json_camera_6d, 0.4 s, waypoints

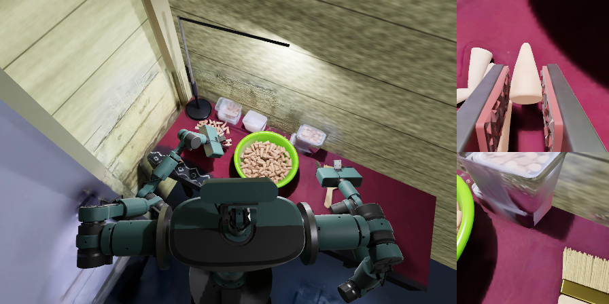R 426 50 1158, -4 -46 89, 100 -1 4, 86. L -13 -35 1356, 63 12 77, 29 88 -38, 15. Camera 1237, 1 -45 -89
{"right": {"position": [0.426, 0.050, 1.158], "rotation": [0.013, -0.886, -0.463, 0.999, -0.005, 0.038], "gripper": 0.086}, "left": {"position": [-0.013, -0.035, 1.356], "rotation": [0.718, -0.468, -0.515, 0.294, 0.875, -0.384], "gripper": 0.015}}

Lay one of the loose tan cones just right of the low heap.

{"right": {"position": [0.426, 0.050, 1.158], "rotation": [0.012, -0.886, -0.463, 0.999, -0.006, 0.037], "gripper": 0.086}, "left": {"position": [0.022, -0.066, 1.360], "rotation": [0.684, -0.338, -0.646, 0.111, 0.924, -0.366], "gripper": 0.000}}
